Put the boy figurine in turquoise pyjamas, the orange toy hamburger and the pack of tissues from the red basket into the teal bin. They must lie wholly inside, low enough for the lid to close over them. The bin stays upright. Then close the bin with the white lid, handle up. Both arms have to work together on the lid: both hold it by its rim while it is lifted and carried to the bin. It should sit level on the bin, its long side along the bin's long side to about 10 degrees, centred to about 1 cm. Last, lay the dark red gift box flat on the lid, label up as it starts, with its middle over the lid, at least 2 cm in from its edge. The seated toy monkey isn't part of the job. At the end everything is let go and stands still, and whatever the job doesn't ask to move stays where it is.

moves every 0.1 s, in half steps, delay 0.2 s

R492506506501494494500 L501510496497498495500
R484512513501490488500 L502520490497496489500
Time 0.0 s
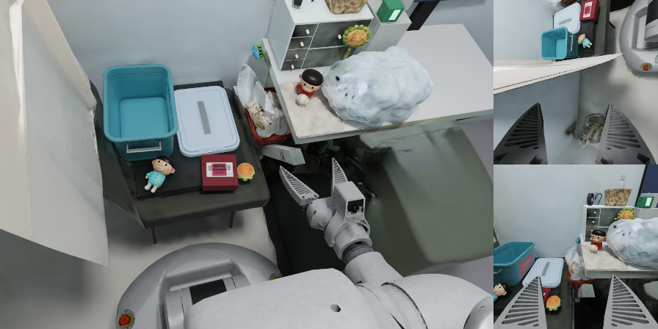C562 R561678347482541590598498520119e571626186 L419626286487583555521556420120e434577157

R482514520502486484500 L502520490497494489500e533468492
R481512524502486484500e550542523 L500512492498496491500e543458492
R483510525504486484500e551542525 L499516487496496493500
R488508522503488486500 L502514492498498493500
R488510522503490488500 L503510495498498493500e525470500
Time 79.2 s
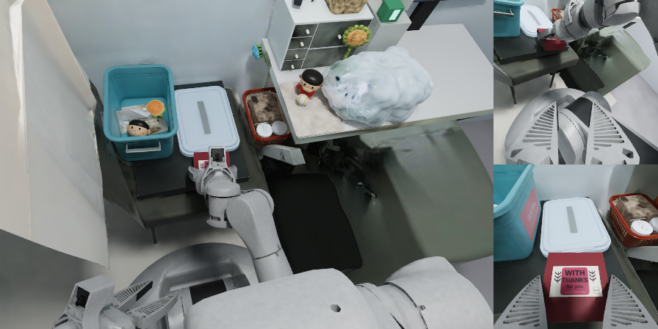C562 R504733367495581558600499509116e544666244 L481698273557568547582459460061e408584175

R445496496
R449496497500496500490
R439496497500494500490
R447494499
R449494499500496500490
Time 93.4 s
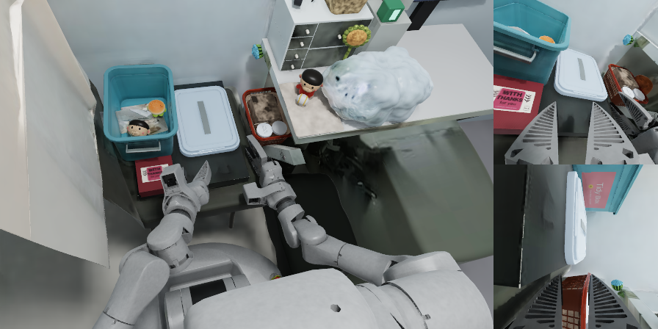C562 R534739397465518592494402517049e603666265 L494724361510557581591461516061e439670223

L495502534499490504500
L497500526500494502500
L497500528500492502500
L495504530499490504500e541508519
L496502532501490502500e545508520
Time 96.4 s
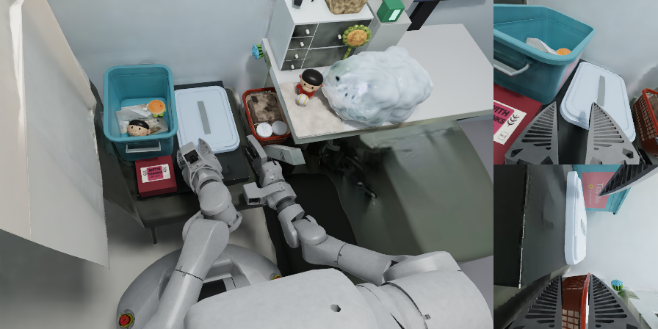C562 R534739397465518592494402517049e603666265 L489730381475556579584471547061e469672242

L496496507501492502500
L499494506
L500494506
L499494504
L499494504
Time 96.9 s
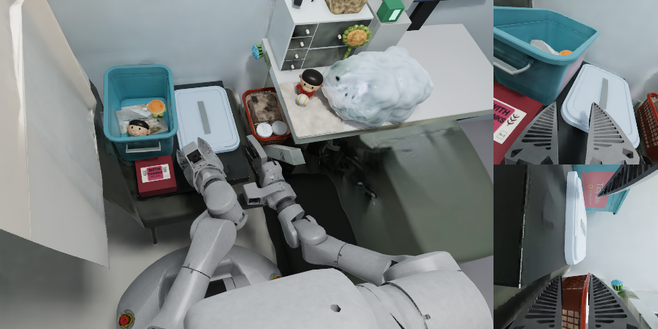C562 R534739397465518592494402517049e603666265 L489730382471555578582472550061e471672244

L500494502
L500496502
hold
hold
hold
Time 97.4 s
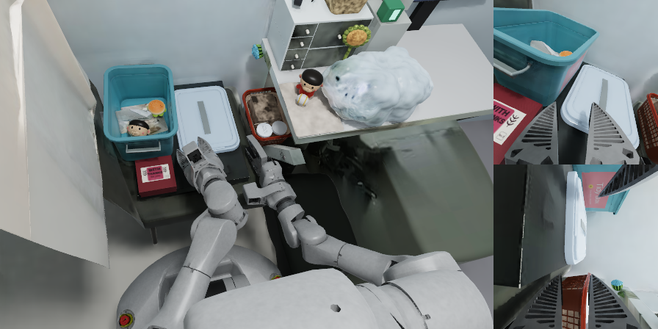C562 R534739397465518592494402517049e603666265 L489730382471555578582472550061e471671244

L496506507
L494512517
L491518520
L491518518
L494520517
L494522517
L496522516
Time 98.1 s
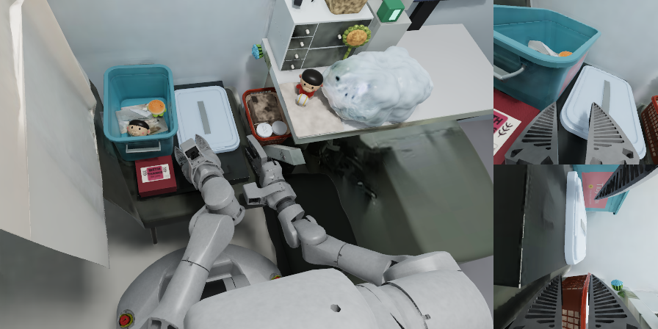C562 R534739397465518592494402517049e603666265 L487733386470555578582473550061e470671248

L497522512
L500524508
L499524506
L500518502e486498513
L508512502e488498515
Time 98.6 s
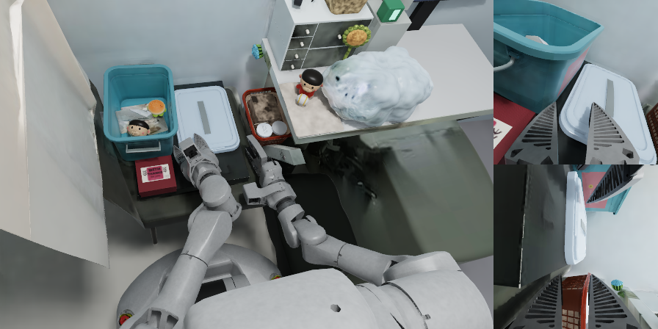C562 R534739397465518592494402517049e603666265 L486738389470554578582473550061e470670252

L507510504
L505508503
L510504501
L512504501
L514504502
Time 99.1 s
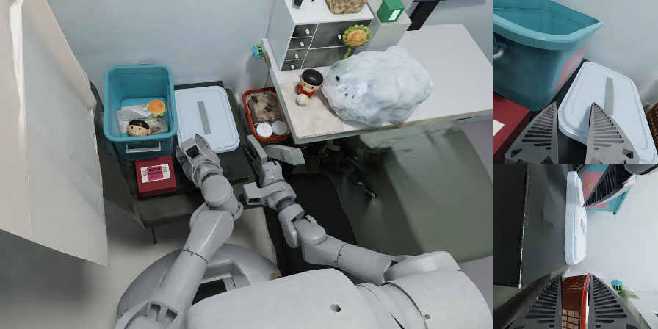C562 R534739397465518592494402517049e603666265 L487739390470554578582472550061e469669255

L512504501
L512504501
L510504501
L510502501e493496513
L506502500e491498512
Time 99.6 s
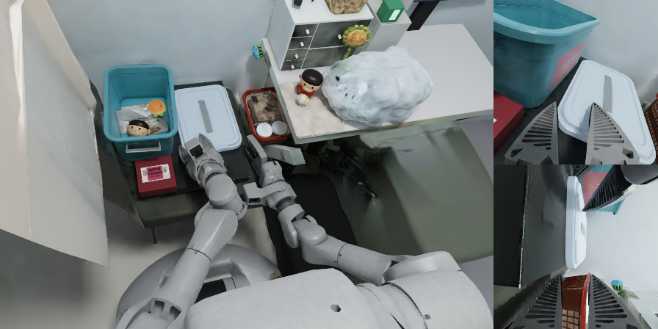C562 R534739397465518592494402517049e603666265 L490739390470555578582472550061e470669256

L498504501
L502506500
L506506500
L507504498
L507506498
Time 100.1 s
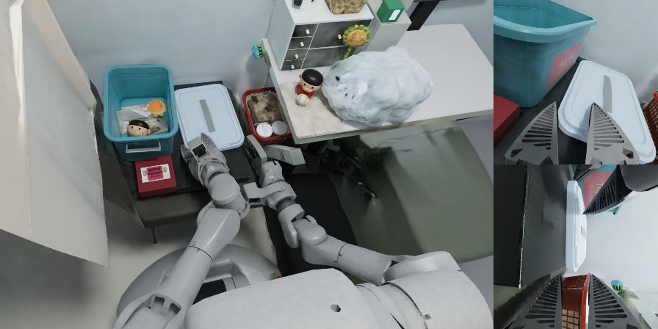C562 R534739397465518592494402517049e603666265 L492739391470554578582472550061e470668258

L507506498
L506504500
L506504500
L506504500
L508504500
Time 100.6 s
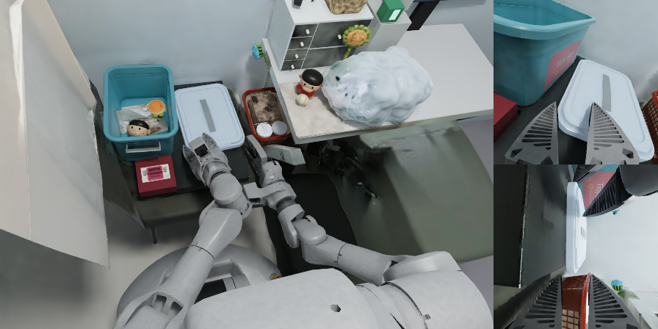C562 R534739397465518592494402517049e603666265 L493739391470555578582472550061e471667259

L506504500
L506502500e493498511
L506502500e491498510
L498504501
L496506499
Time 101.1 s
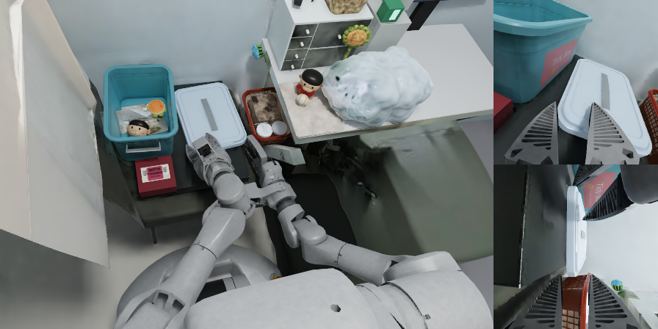C562 R534739397465518592494402517049e603666265 L495738392471554579582472550061e471667261

L499508496
L499508496
L499508496
L499506498
L500504498
hold
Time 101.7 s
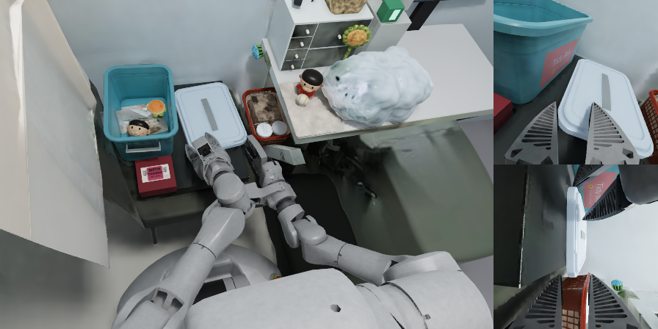C562 R534739397465518592494402517049e603666265 L494739391471555578582472550061e470667261

hold
hold
R495510511
R490518524
R481514532
R480508536
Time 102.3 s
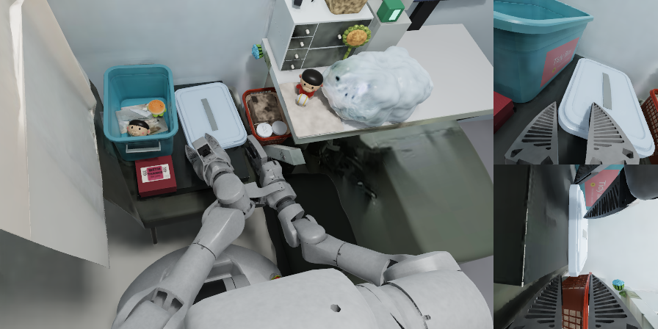C562 R534741399466518592493402517049e601667267 L494739391470555578582472550061e470667261

R486502523
R487498519
R487502519
R487502519
R489500512
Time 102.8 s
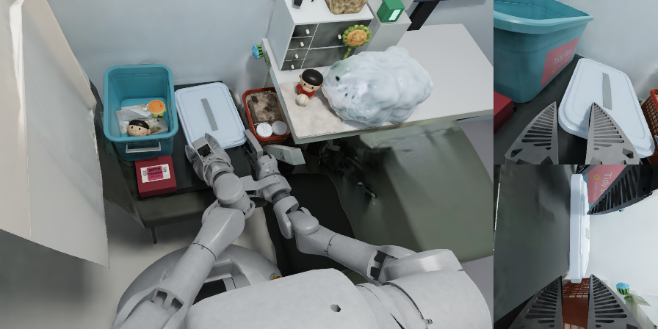C562 R531743405465518592493402517049e595668271 L494739391470555578582472550061e470667261

R491500510
R492502508
R491502510
R492504508
R492504508
